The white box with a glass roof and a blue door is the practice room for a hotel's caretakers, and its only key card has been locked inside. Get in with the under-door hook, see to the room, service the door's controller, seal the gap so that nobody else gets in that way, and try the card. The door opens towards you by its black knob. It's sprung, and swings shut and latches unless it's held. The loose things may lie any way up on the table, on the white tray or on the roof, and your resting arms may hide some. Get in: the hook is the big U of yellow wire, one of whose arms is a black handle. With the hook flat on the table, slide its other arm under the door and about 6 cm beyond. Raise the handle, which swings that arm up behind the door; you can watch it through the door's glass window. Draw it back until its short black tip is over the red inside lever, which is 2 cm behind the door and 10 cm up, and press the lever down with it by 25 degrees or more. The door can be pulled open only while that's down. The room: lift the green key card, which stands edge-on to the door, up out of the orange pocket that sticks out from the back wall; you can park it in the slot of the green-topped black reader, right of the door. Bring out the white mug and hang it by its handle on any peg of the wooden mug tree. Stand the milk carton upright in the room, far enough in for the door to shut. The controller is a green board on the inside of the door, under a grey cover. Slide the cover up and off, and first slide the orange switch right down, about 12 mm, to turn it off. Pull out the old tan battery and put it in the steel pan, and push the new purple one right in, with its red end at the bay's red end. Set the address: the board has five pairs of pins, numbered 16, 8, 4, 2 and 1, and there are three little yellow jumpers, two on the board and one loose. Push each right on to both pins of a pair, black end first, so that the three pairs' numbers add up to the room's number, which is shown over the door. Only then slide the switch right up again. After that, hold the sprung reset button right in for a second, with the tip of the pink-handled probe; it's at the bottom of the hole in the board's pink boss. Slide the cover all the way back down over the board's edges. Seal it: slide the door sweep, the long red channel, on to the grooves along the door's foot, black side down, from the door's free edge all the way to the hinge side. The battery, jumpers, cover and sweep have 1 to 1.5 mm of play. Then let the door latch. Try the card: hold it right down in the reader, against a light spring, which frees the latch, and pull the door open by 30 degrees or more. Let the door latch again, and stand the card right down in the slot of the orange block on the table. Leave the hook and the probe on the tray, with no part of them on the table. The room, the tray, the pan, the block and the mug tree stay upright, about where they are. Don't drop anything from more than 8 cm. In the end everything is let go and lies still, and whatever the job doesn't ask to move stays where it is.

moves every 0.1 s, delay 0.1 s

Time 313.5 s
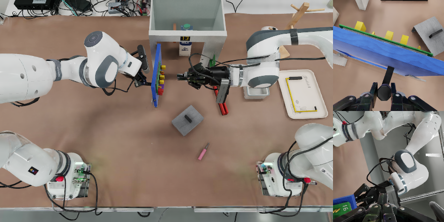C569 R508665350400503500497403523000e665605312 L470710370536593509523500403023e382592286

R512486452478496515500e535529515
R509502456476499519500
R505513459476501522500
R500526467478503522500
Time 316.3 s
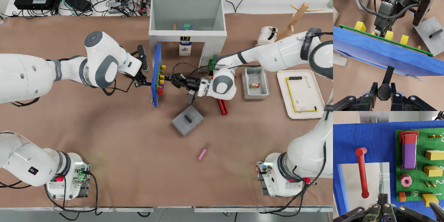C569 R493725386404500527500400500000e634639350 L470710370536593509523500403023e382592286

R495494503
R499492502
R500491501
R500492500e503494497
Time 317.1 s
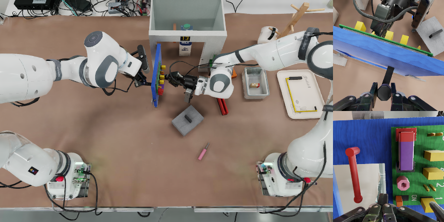C569 R490724387404500527500400500000e633639350 L470710370536593509523500403023e382592286

R504497500
R504496500
R504496500
R504496500
R503496500
R503496499
R503497499
R503497499
R503497499
R503497499
R503497499
R503495498
R503493498
R502491498
R502491498
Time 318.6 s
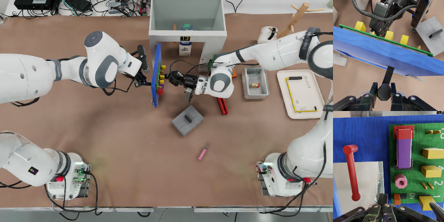C569 R490722387404500527500400500000e633639350 L470710370536593509523500403023e382592286

R503490497501498499500
R503489497
R503487497
R503486497
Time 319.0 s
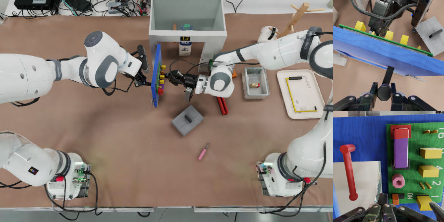C569 R490721388404501527499400499000e634639349 L470710370536593509523500403023e382592286

R503485497
R503485497
R503485496
R503485496499498500500
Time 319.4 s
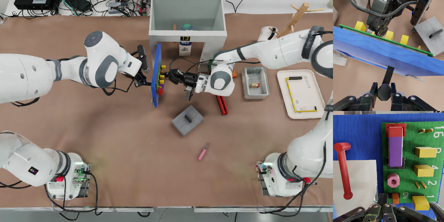C569 R490719388404501527499400498000e634637349 L470710370536593509524500403023e382592286

R503486495
R503487495
R502487495
R502487495
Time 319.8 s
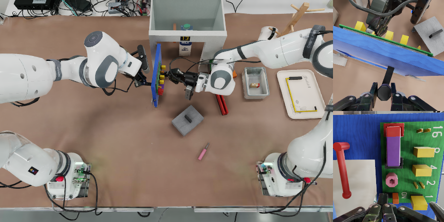C569 R490719388404502527497400498000e634637348 L470710370536593509524500403023e382592286

R502487495
R502487495
R502487495
R502487496
R502487496
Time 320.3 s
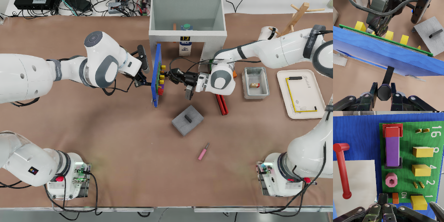C569 R490719388404503526497400500000e634636348 L470710370536593509524500403023e382592286

R501487497
R499487498501499503500
R498487499501499503500
R497488500501499503500
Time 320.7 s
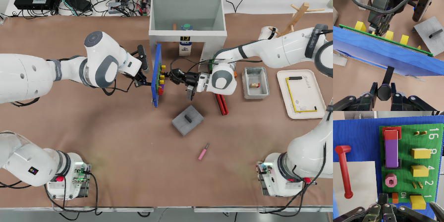C569 R492719387403504526496400500000e634634347 L470710370536593509524500403023e382592286

R496488500501499503500
R496488500501499504500
R496488501501499504500
R495488501502499504500
R495488501502499504500
R495488501502499504500
R496494500502499504500
R496500499502499504500
R501502499502499504500
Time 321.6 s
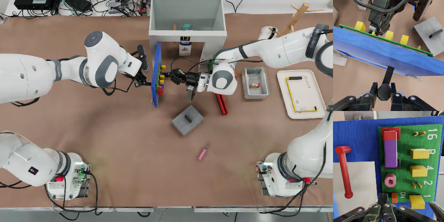C569 R492719387403504526496400501000e634634347 L470710370536593509524500403023e382592286

R505504498502499503500
R515504497502499503538
R525504496502499502538
R530500487503495500537
